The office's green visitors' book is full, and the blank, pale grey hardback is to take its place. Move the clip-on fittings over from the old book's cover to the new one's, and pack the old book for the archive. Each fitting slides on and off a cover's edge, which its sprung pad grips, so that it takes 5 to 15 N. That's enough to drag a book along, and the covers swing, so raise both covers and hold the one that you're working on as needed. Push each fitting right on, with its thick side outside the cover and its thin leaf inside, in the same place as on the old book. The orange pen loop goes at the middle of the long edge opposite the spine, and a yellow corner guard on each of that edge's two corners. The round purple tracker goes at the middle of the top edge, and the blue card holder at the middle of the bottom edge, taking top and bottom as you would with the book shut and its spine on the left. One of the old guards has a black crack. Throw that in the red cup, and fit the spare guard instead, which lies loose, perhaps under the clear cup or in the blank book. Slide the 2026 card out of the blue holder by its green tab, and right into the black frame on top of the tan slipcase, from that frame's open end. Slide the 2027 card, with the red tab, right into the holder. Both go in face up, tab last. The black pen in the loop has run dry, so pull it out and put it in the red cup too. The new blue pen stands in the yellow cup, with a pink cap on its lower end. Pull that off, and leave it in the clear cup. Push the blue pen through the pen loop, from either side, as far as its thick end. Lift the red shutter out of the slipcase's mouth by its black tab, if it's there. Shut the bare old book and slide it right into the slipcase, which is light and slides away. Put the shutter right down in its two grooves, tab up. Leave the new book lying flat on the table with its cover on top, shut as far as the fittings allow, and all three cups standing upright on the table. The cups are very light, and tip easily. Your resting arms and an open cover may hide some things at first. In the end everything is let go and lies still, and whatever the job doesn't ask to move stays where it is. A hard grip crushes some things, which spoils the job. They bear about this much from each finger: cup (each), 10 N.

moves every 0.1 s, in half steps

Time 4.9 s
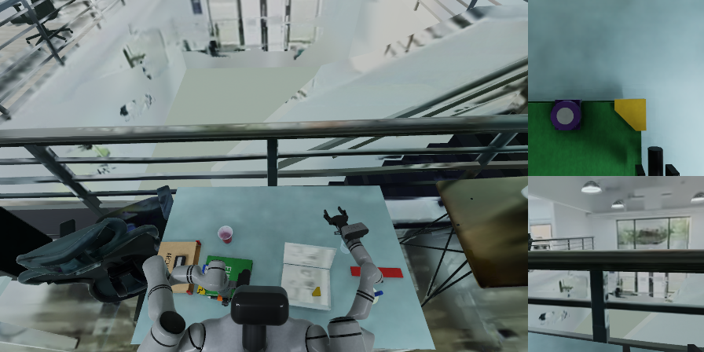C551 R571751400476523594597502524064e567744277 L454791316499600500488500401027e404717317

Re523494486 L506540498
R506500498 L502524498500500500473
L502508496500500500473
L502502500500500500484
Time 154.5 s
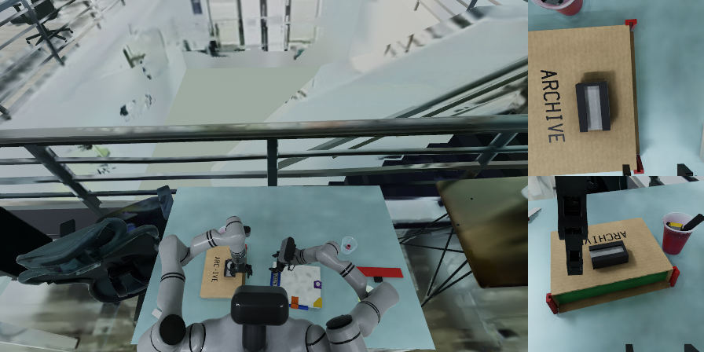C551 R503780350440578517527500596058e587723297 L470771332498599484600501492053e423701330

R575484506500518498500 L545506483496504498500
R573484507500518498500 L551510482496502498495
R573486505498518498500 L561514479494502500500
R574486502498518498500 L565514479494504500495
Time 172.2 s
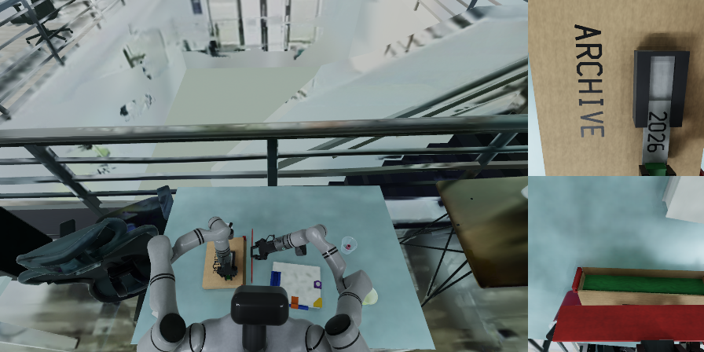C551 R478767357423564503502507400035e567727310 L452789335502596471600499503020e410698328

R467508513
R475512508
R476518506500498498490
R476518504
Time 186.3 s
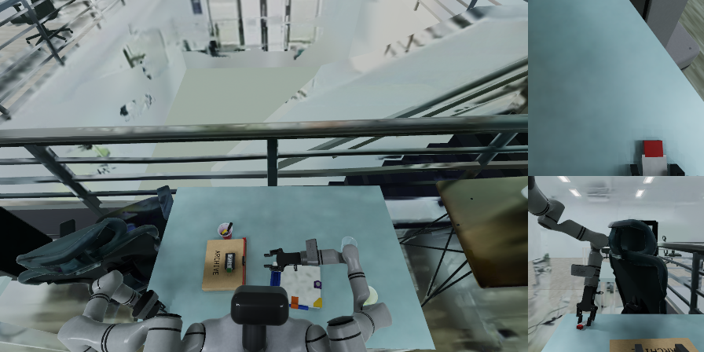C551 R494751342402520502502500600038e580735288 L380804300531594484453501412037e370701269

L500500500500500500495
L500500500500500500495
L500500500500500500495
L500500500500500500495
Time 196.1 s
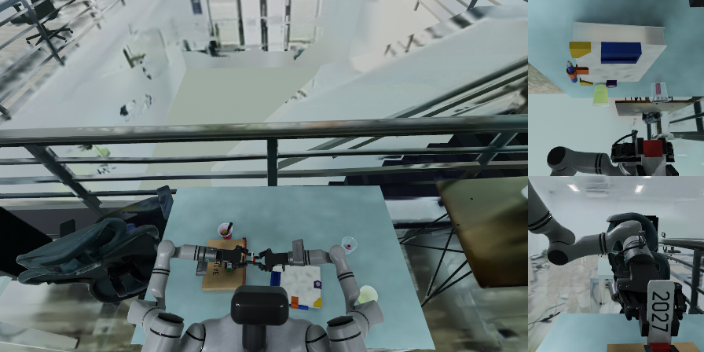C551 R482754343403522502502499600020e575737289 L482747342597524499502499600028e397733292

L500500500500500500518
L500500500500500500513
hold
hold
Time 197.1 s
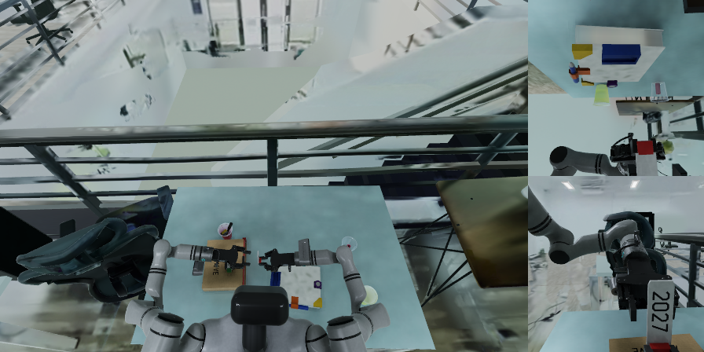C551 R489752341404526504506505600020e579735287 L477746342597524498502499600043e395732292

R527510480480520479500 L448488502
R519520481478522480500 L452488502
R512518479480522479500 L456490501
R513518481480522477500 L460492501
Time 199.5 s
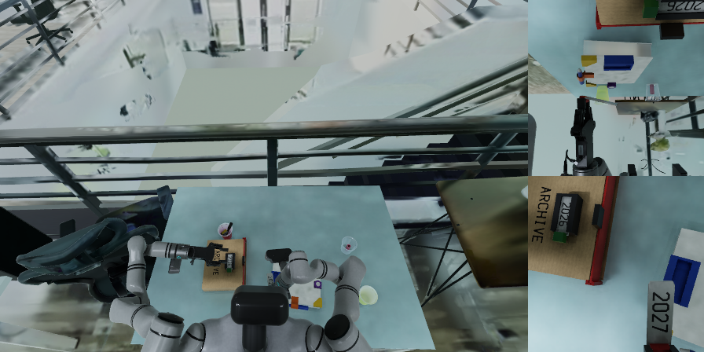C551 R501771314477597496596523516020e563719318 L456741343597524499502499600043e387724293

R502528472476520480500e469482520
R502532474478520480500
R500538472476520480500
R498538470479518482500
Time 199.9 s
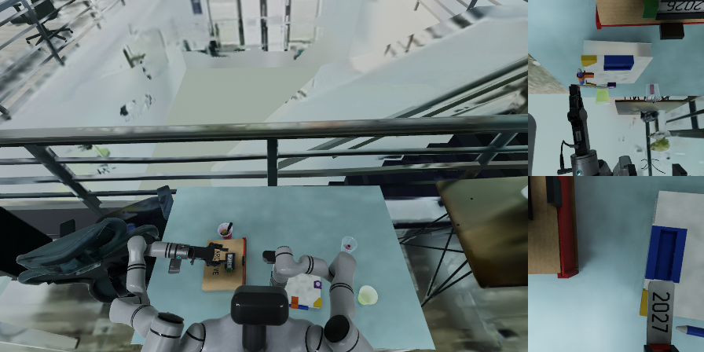C551 R502778309490598483600510499020e557718320 L456741343597524499502499600043e387724293

R499524482487512489500e484496505
R497520486489508491500e492492507
R499522490489510491500
R499522488491510493500
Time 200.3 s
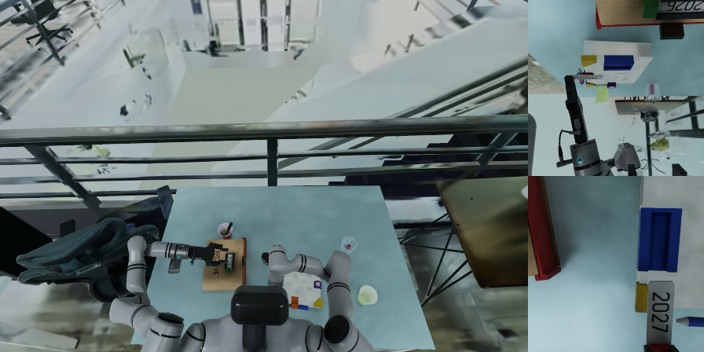C551 R502783306496597475600502491020e555719321 L456741343597524499502499600043e387724293

R499516490494506494500
R500514496
R498514498
R498516498
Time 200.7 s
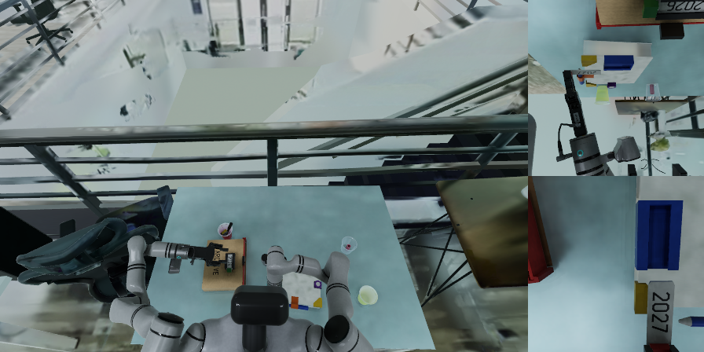C551 R502786305497596473599500489020e554720320 L456741343597524499502499600043e387724293

R498516498
R500516500498502500500
R500510500
Re502492504
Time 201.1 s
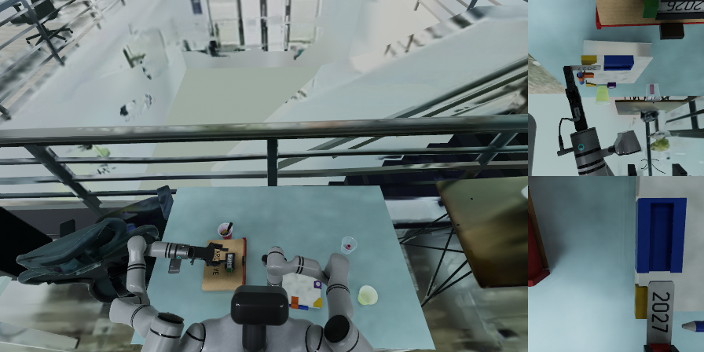C551 R502788305497596472599500488020e554721319 L456741343597524499502499600043e387724293

Re500492506
hold
hold
hold
R501504508
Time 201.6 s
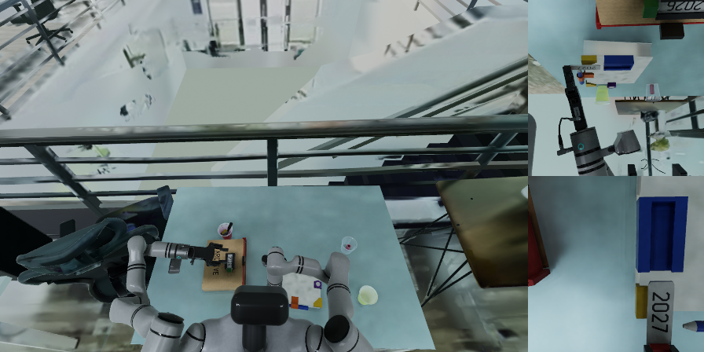C551 R502789305497596472599500488020e554720320 L456741343597524499502499600043e387724293

R499506516502500500500
R500506520
R501504520
R504502524
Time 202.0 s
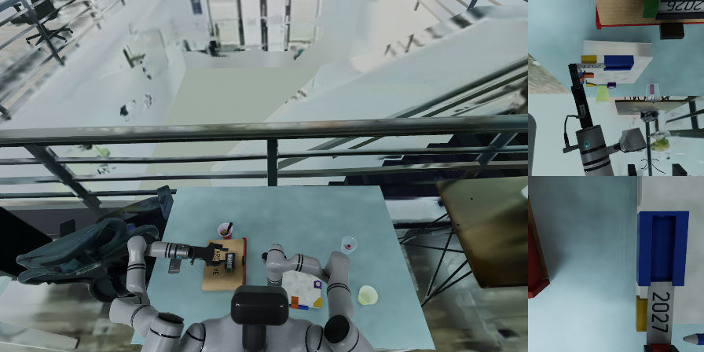C551 R502790308497596473599499489020e554719320 L456741343597524499502499600043e387724293

R502500528
R502500530
R502500532
R502500532
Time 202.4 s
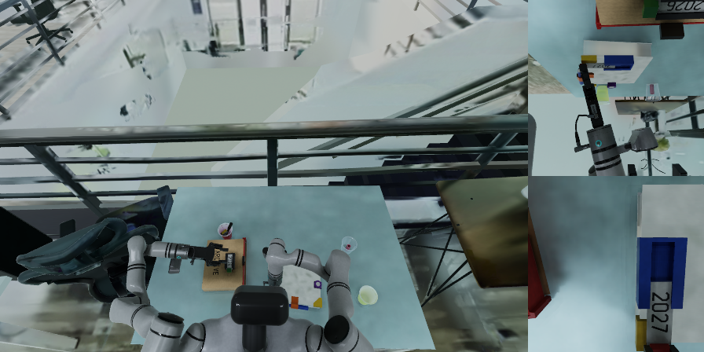C551 R503790314497596473599500489020e554718321 L456741343597524499502499600043e387724293

R502500532
R502500528
R502500524
R501500520
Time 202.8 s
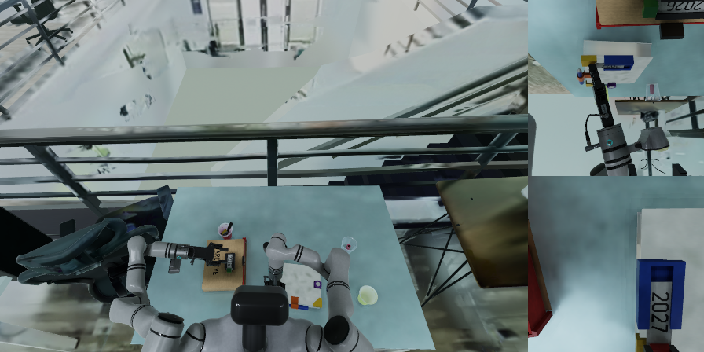C551 R503790320497596473599500488020e554716323 L456741343597524499502499600043e387724293

R501500512
R501500512
R501500514
R501500516
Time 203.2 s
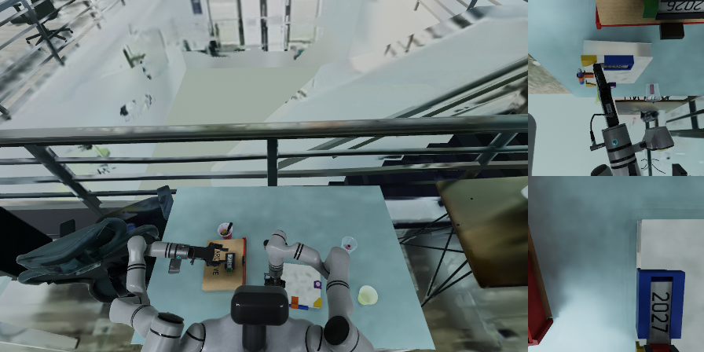C551 R503790322497596473599500488020e553715323 L456741343597524499502499600043e387724293

R501500514
R501498512
R501498508
R500500506
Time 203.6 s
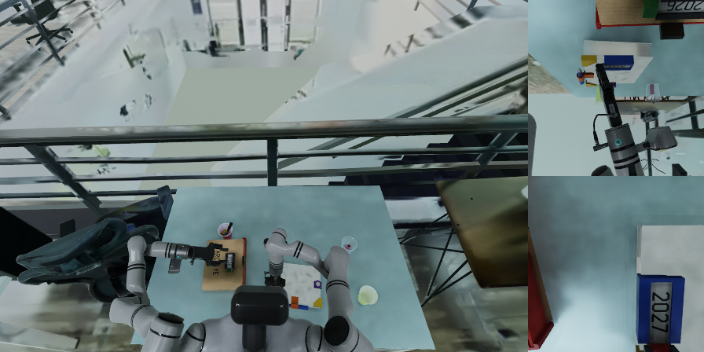C551 R504790323497596473599500488020e553714323 L456741343597524499502499600043e387724293

R500500504
R500500504
R500500504
R500500504
R500500504
R500500504
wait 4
R500500502500500500514
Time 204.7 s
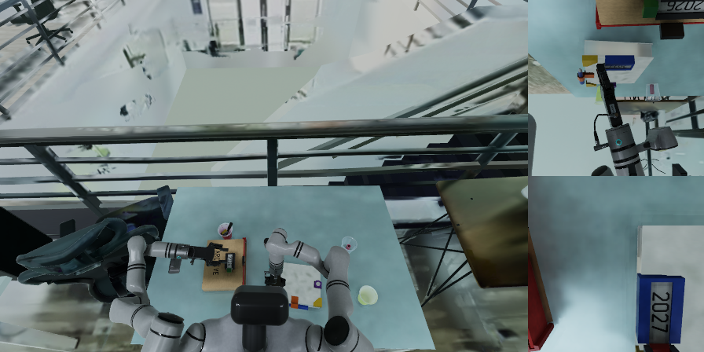C551 R504790324497596473599500488020e553714324 L456741343597524499502499600043e387724293

R500500500500500500514
R498500496500498500510
R500500496
hold
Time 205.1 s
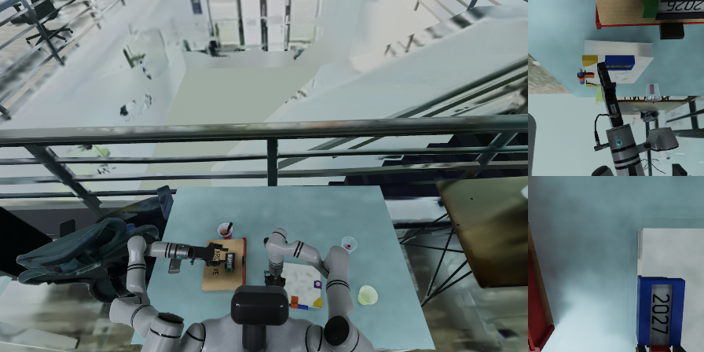C551 R504790324497597474599500489033e553714324 L456741343597524499502499600043e387724293

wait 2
R504480500
R508460503
R513434511
R517420513
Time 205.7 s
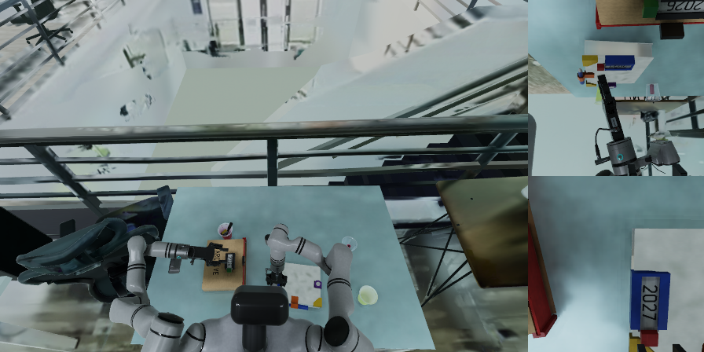C551 R505781325497596473599500489033e554710325 L456741343597524499502499600043e387724293

R515428513
R513442511
R507470508
R502490504
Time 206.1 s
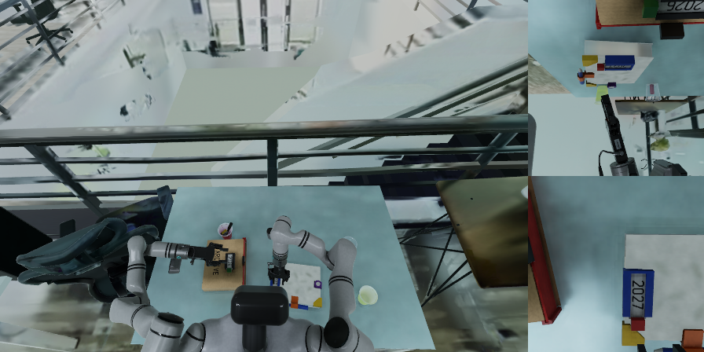C551 R507772326497596474599500489033e556705327 L456741343597524499502499600043e387724293

hold
hold
hold
hold
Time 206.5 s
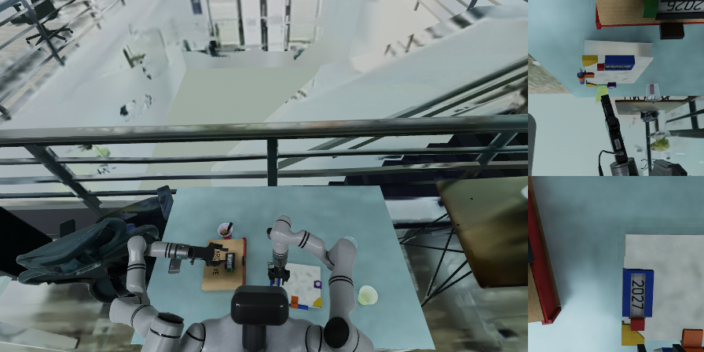C551 R507772326498596474599500489033e556705327 L456741343597524499502499600043e387724293

hold
hold
hold
hold
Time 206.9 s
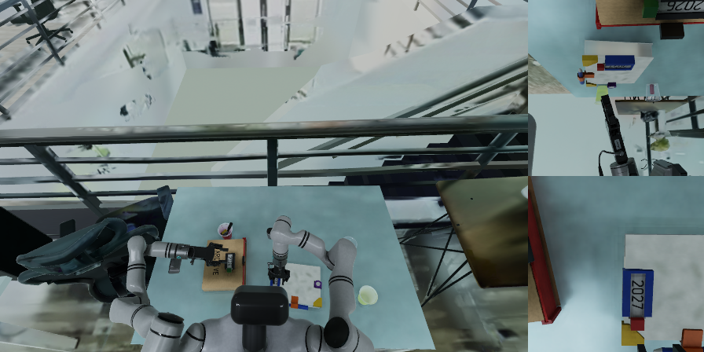C551 R507772326498596474599500489033e556705327 L456741343597524499502499600043e387724293

hold
hold
hold
hold
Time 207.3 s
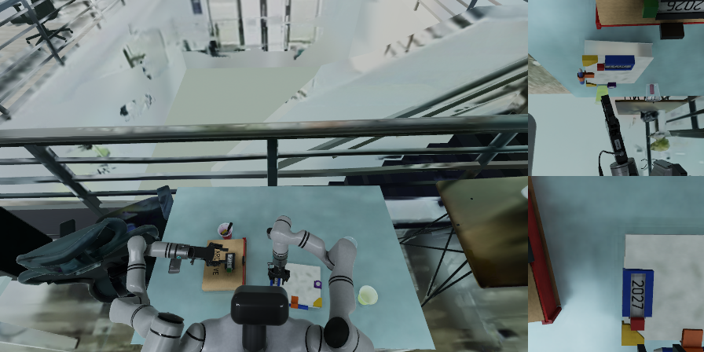C551 R507772326498596474599500489033e556705327 L456741343597524499502499600043e387724293

done
